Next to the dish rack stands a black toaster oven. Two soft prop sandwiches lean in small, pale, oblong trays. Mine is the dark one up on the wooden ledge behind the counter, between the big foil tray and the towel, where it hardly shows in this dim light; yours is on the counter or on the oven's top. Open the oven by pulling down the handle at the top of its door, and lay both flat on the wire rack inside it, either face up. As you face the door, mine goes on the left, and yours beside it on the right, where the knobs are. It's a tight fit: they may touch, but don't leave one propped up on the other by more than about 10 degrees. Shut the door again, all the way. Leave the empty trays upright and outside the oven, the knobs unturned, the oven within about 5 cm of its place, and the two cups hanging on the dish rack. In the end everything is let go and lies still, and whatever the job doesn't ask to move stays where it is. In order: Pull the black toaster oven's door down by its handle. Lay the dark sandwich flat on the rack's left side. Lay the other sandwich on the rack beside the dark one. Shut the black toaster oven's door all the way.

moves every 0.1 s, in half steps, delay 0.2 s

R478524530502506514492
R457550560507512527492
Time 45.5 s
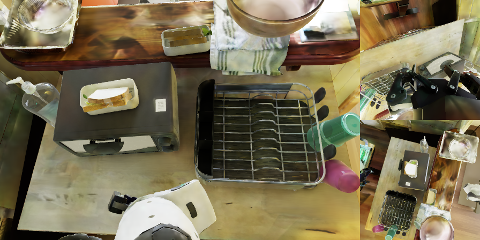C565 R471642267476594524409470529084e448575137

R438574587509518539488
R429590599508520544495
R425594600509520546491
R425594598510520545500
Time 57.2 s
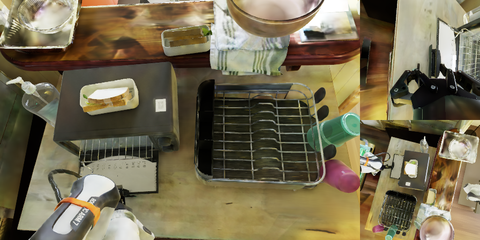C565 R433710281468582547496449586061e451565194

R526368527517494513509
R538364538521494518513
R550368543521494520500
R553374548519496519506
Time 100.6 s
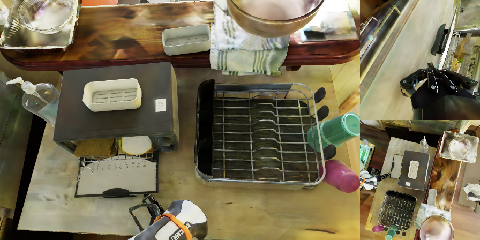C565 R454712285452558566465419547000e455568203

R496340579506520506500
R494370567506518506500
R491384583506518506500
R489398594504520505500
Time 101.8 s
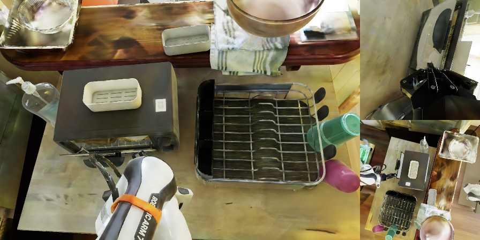C565 R454682310463556574474417550000e461565186

R488490542496508501500
R488490540497508503500
R485490538497508503500
R486492534497506503500
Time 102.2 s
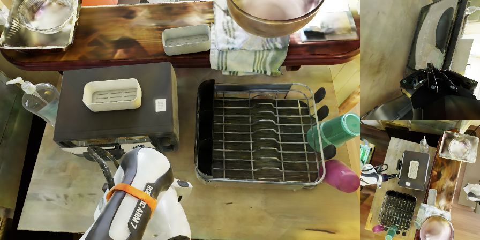C565 R455682313464557574474418551000e459565189

R486492528499506503500
R485492524499506503500
R485492519499506503500
R485492518499506504500
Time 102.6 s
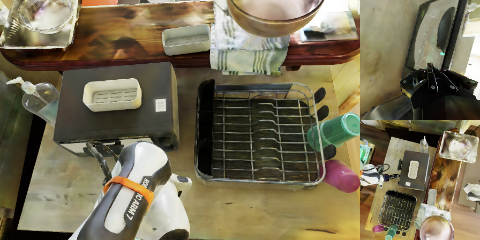C565 R455681316465557574474418551000e458565191

R484492516499506504500
R485494513
R490496509
R496498506
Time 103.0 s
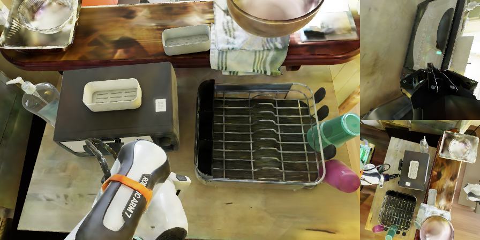C565 R454681317465557575475418551000e457565192

R500496506
R500496506
R500496506
R500496506
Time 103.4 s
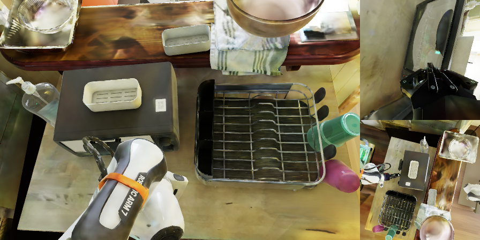C565 R453681317466557574476418552000e457565192

R502496506
R502496506
R502496506
R502496506
R502496506
R508488487500496500514
R515480468500492500510
R523468446500486500528
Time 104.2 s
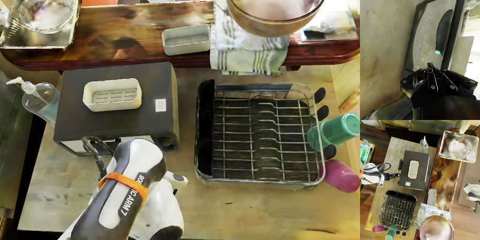C565 R453681317466558574477418553001e457565192

R528454432503482501519
R532452416505482503538
R529456407504482505529
R520466405504482505537
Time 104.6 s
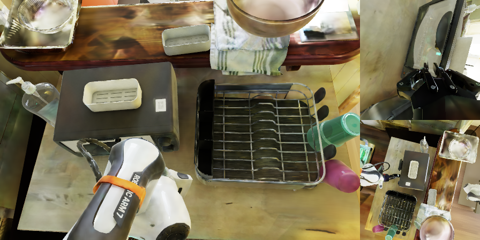C565 R456678315463560572472420553026e460565188

R513472410504480505528
R506478416504480505536
R504480421502480506527
R495488434502484506518
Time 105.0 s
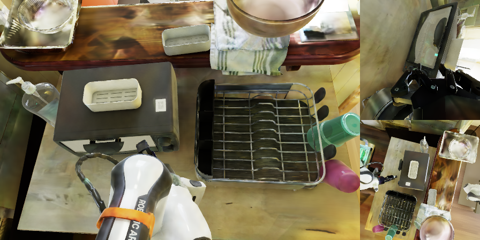C565 R461673307459559570469419550061e466565175

R491496446502488506510
R483502455502490506500
R483508459499490504500
R484510463499490504500
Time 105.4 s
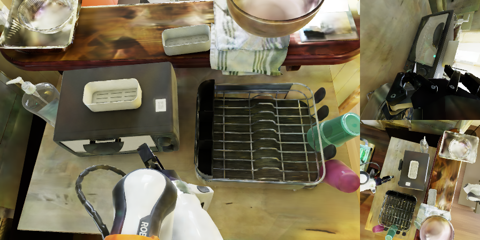C565 R463670303456558569467419548084e469567168

R486508464499492504500
R490506470501494504500
R493500479
R496498489
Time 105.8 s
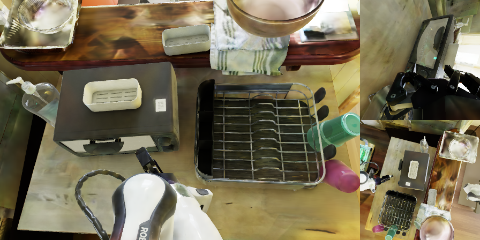C565 R462671300454558567467419548084e469567166

R499498496
hold
R501502504
R501504504
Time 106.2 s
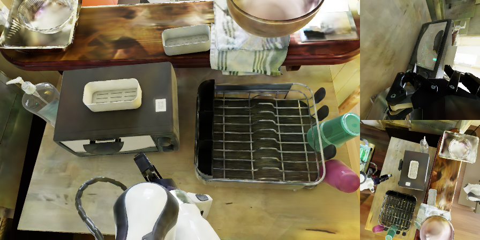C565 R461670298452557567468418547084e470568163

R501504504
R501504504
R501504504
R501504504
R503504503
R501502504
